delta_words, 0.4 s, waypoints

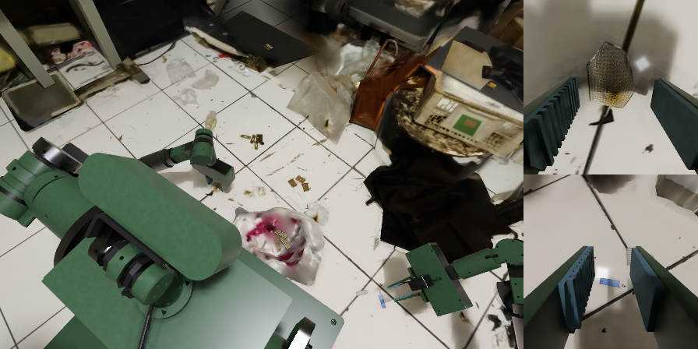R 367 836 145, -55 82 -14, -25 0 97, 28. L -165 946 543, 0 100 0, 86 0 -51, 55. Camera 974, 0 85 53, 100 0 0

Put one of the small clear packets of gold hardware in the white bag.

R right 0 open 1 L down 16 tipaway 0 close 1
